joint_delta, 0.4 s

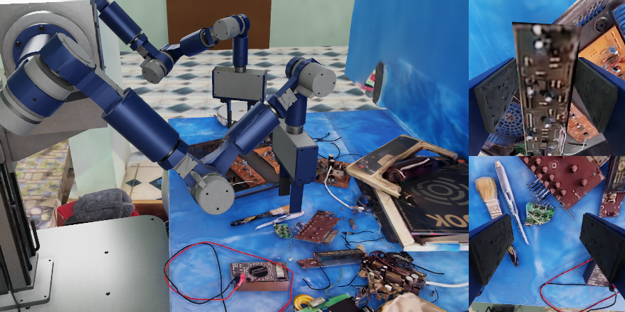R joints -49 84 80 -88 14 126 12, 468 -270 105, 1 0 -100, 0 -100 0, 61. L joints -131 -103 134 -80 -22 118 -115, 463 162 95, 0 1 -100, 89 -45 -1, 49. Camera 120 -1101 704, 22 85 -48, 97 -25 1

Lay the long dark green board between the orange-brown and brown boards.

R495503497512495487504499 L457386426680597437271482
